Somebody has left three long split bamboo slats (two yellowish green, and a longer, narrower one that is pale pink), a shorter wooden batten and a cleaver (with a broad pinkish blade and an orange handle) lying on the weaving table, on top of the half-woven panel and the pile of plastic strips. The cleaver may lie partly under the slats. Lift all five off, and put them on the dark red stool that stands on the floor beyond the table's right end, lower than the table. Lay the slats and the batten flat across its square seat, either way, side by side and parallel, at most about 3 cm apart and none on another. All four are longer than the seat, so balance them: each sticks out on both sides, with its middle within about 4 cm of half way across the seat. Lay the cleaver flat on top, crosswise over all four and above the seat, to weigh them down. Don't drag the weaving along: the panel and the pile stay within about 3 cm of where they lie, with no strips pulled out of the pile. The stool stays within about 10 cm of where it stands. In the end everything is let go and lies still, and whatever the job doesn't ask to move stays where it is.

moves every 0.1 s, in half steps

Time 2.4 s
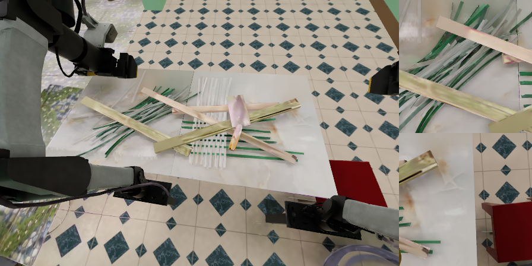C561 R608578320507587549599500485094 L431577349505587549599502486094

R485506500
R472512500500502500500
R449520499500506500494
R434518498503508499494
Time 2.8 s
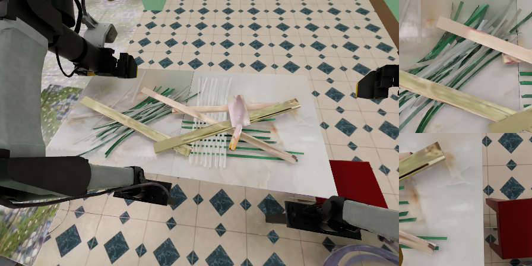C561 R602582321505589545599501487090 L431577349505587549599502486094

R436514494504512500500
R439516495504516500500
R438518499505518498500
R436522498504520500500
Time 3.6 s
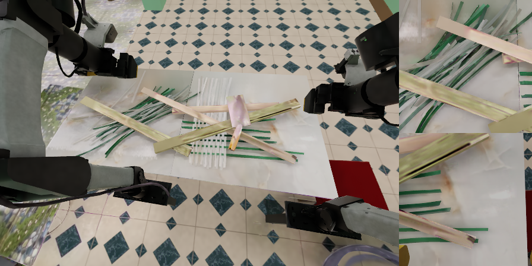C561 R575592319507590543599500484082 L431577349505587549599502486094

R435526507504522500500
R434530508504522500500
R432530508504520500493
R432528510506520500493
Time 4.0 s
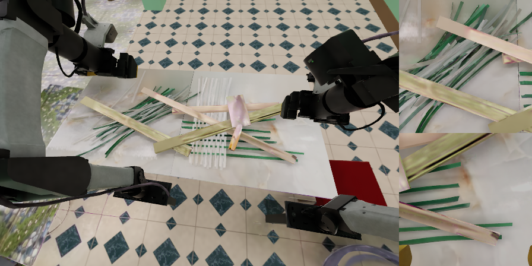C561 R563597318510591541598498480078 L431577349505587549599502486094

R432528510506520500500
R432528510506520500500
R430528509506518502500
R427526510506518502500
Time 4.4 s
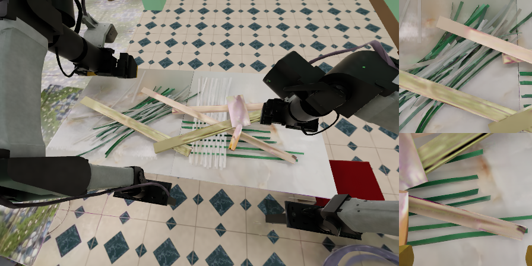C561 R551604318513591538597496476076 L431577349505587549599502486094

R425522511507516503493
R419516515509516506493
R415508518512516507500
R420504518512514507500
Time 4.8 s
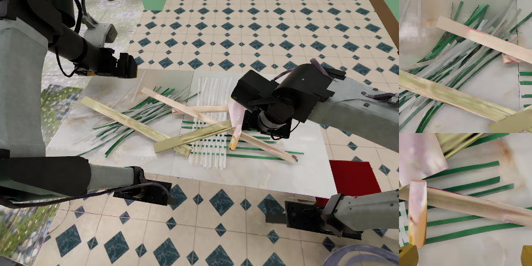C561 R539611317516592536596494472070 L431577349505587549599502486094

R431502518512514507500
R441498518512512509500
R450494519512510509500
R457490517510508506500
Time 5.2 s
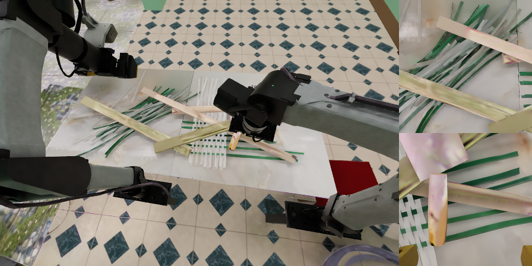C561 R531614317517592535595495468070 L431577349505587549599502486094

R461488517510506506500
R466488515511506504494
R471488514509504504494
R471490514509504504500
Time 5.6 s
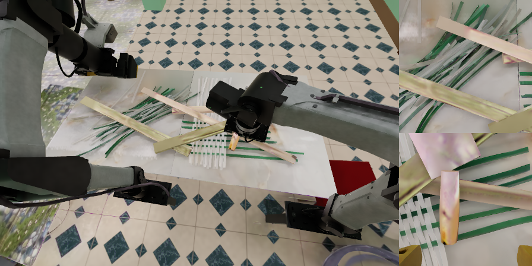C561 R527615317517592536594496466064 L431577349505587549599502486094

R473490515509504504500
R471490512509502504500
R475488514509502504500
R481486514509502504500
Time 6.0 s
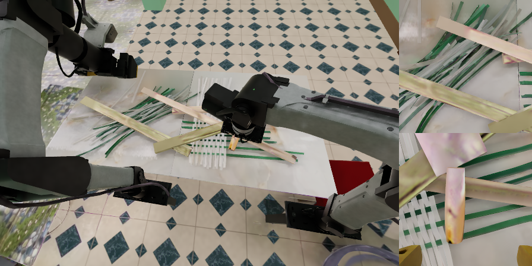C561 R525617317517592535594496465064 L431577349505587549599502486094

R485484516509502504500
R486482514509502504500
R486482514509502504500
R486482514509500504500
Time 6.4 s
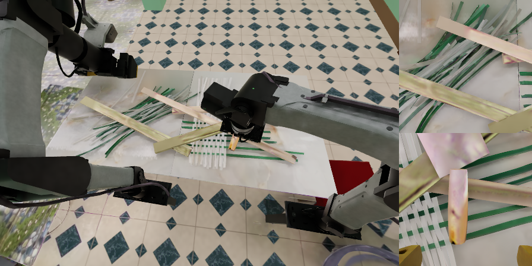C561 R524616318516592536594497465064 L431577349505587549599502486094

R489488511508500501500
R493494506
R496496505
R499498504
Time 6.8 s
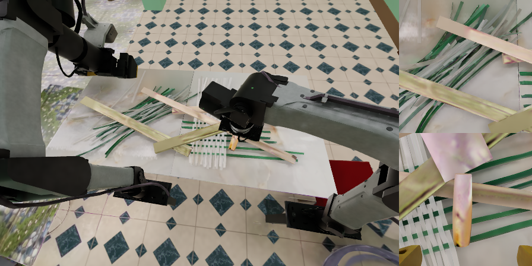C561 R523615319516591539594498465064 L431577349505587549599502486094

hold
hold
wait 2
R500510504499500502490
R501518509501500503490
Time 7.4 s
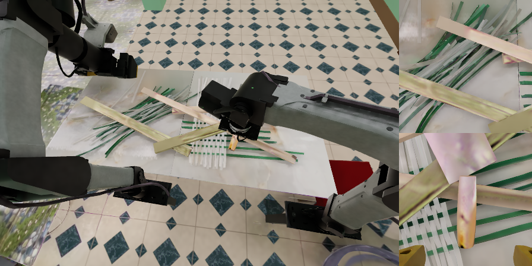C561 R522614320514590541594501465057 L431577349505587549599502486094

R509546516502502505495
R519574518501502503500
R534590518498502499500
R536584517498502499500
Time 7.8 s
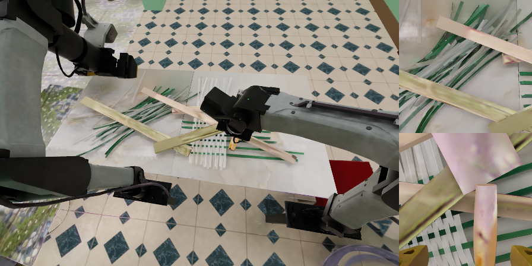C561 R520625325509589545592509463055 L431577349505587549599502486094

R534572511
R530564501492498493500
R525558497489498489500
R522558494488498487500
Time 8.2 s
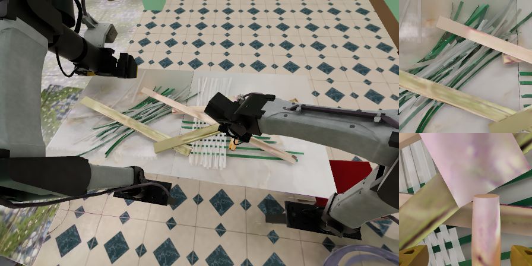C561 R522632327510589545592509462055 L431577349505587549599502486094

R521556491488498487500
R523548492487498489500
R523542492489498489500
R521538491489498489500
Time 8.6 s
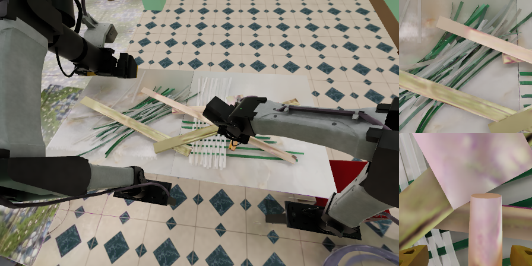C561 R522636328512589543592506462055 L431577349505587549599502486094

R521538491489498489500
R521538491489498489500
R518532492490498492500
R518526492492498493500
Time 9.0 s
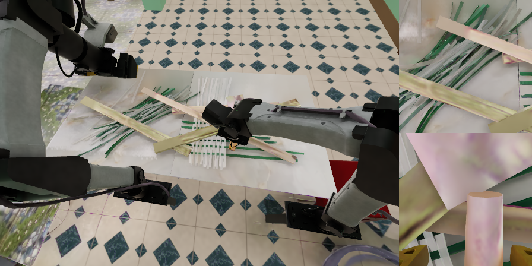C561 R522640327515590541592502462055 L431577349505587549599502486094

R517520494493498495500
R517518494493498495500
R518518492493498495500
R518518492491498494500
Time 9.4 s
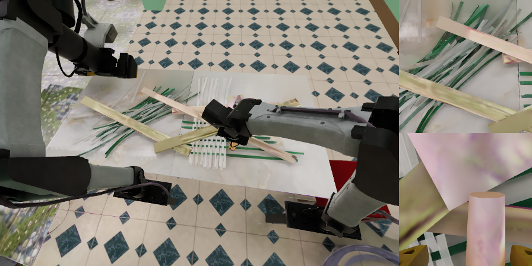C561 R522640328515590542593503462055 L431577349505587549599502486094

R520518493491498494500
R516516491493498495500
R513514490495498496500
R505508493
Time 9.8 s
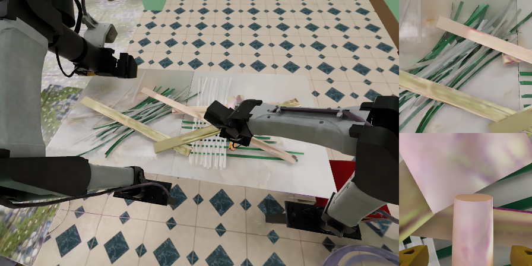C561 R524642327516590539593499463055 L431577349505587549599502486094

R501502496
hold
hold
R500500500500500500460
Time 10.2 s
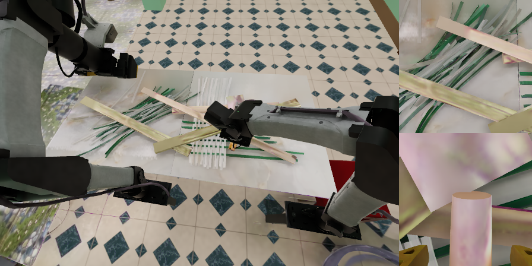C561 R524642327516591539593499463044 L431577349505587549599502486094

R500500500500502500460
R500498500500500500467
R497498501500500500478
R497498501500500500478
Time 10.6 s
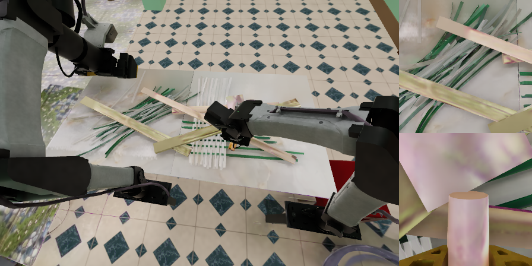C561 R524642326517591539593499463023 L431577349505587549599502486094

R497498501500500500478
R497474503506500507490
R494448504510500513490
R499424508512500513490
R501402513514498514490
R506392528510494506490
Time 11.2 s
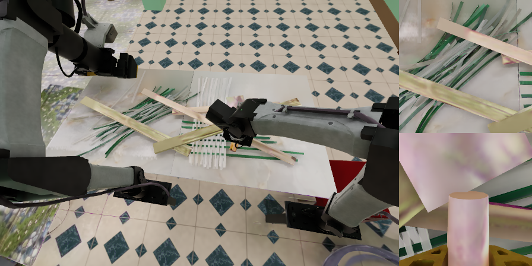C561 R526639324516592536593498464023 L431577349505587549599502486094

R506390545510492502490
R498398553512492503490
R494416547514492501490
R493438534514494501490
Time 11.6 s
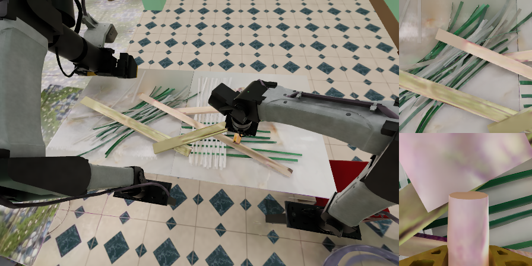C561 R527630328516593535594496467023 L431577349505587549599502486094

R492454525512498503490
R495460524512500503490
R493460523514500503490
R494462526514500503490
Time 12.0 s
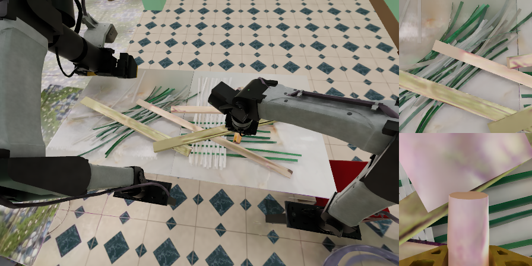C561 R527629328516593534595495469023 L431577349505587549599502486094

R494462526514502503490
R496466522514502503490
R500476515511502500490
R505484509507502498490
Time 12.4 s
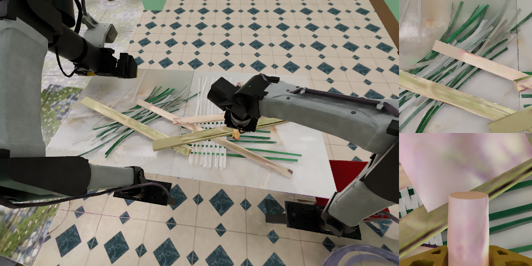C561 R526626331515591538595498468023 L431577349505587549599502486094

R502486505
R501490503
R502492501
R500494500
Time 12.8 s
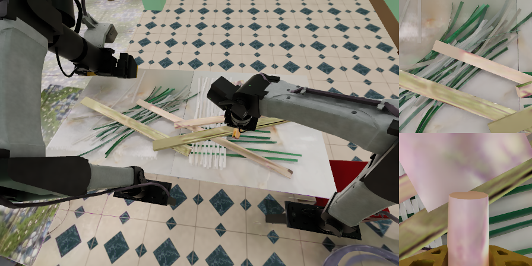C561 R526625331515591539595498468023 L431577349505587549599502486094

R501494498
R501494498
R501494498
R500494500
R500494500
R498494499
R498496499
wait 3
R503502510499494502490
R509504521499488502490
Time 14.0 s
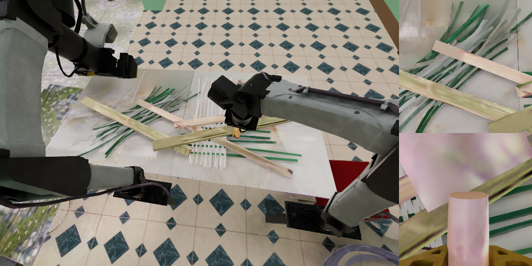C561 R526625331515591539595498468023 L431577349505587549599502486094

R519508544497474501490
R530514561496460499490
R536524566493450495490
R537532560488442491490
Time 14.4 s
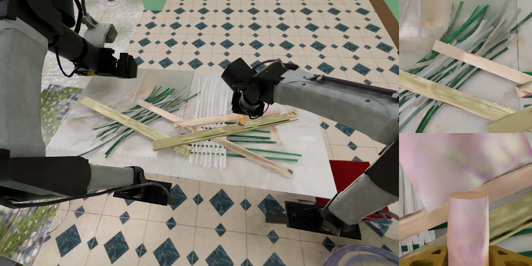C561 R532622345507589545598502480023 L431577349505587549599502486094

R524538533487450490490
R515542534486446492490
R512546546487444495490
R506548539486452497490
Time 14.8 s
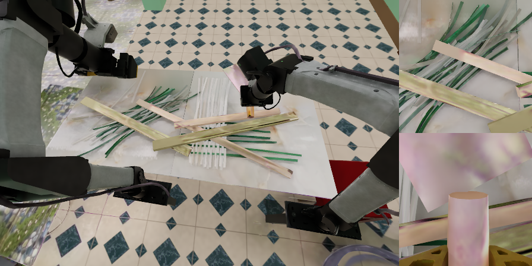C561 R538623353501590544600499500023 L431577349505587549599502486094

R508550550486450497490
R502546559487444499490
R493540551488450502490
R497540557490448503490
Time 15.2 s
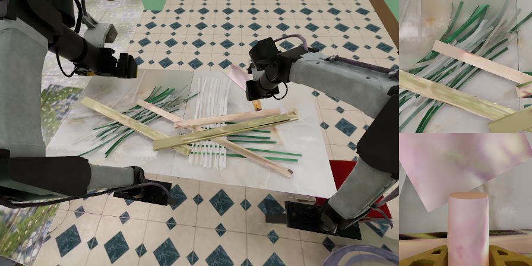C561 R544625363497591541598495518023 L431577349505587549599502486094

R497540561490444503490
R492540548490450505490
R498548549488448504490
R498550553487444506490
